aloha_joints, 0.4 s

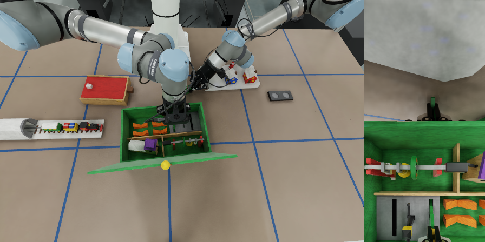R joints 33 -31 72 -92 111 61, 507 18 97, 0 -1 -100, 7 -100 0, 7. L joints -14 -105 -93 -155 -86 -199, 315 114 19, 28 -58 -77, 90 44 0, 6. Camera 804 7 707, -41 7 -91, 6 100 5
[-0.242, -1.832, -1.626, -2.712, -1.506, -3.465, 0.07, 0.582, -0.542, 1.263, -1.611, 1.946, 1.070, 0.08]

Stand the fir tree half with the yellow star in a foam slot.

[-0.242, -1.832, -1.626, -2.712, -1.506, -3.465, 0.00, 0.580, -0.542, 1.254, -1.601, 1.944, 1.072, 0.00]
